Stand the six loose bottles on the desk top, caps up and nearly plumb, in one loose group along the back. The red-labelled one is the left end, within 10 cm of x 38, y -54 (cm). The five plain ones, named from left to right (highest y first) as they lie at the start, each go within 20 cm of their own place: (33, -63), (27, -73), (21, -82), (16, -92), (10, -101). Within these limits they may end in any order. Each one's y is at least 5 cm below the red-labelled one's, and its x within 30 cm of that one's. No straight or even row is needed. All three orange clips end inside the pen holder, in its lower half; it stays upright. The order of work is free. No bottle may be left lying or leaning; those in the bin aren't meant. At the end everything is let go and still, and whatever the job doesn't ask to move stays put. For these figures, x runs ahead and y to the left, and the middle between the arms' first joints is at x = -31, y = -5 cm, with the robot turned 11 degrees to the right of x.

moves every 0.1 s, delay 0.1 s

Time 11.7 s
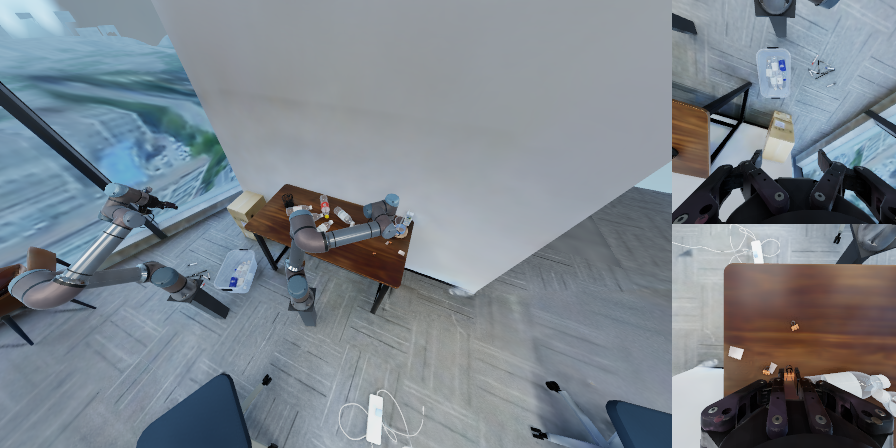C550 R577749449504600503407503535018 L233716470504588548400502505087

R432501613505487497490
R446501586504490497490
R418501612506486497490
R434500586504489498490
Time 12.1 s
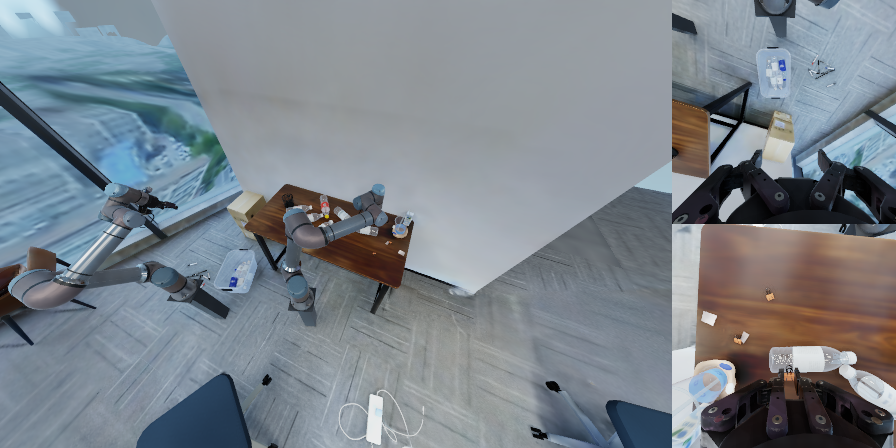C550 R560749476506599508403504525018 L233716470504588548400502505087

R402501609506486497490
R422501583504489498490
R388500603506485498490
R411500578505489499490
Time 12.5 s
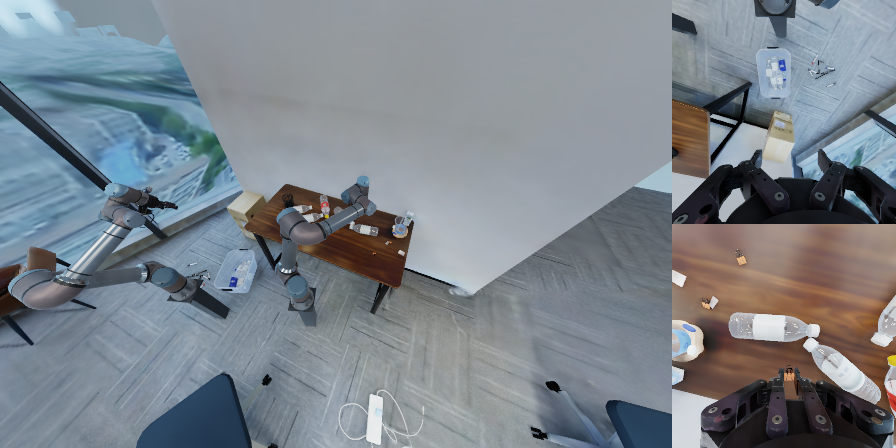C550 R539749499507599513401505515018 L233716470504588548400502505087

R375499594507485499490
R401499570506488499490
R365499581507485500490
R394500560505488500490
